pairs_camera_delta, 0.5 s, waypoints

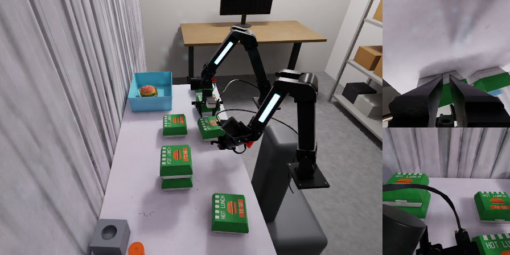R 86 -57 1272, 1 99 14, 98 -3 19, 60. L 133 87 1100, -40 26 88, -91 -3 -41, 10. Camera 794, 0 -78 -62

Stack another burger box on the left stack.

R: position x=+5 y=+40 z=-26 rotation rx=-7.4 ry=-0.1 rz=-1.4 grip=-1 | L: position x=-5 y=-12 z=+23 rotation rx=+3.2 ry=+0.4 rz=+2.8 grip=+1
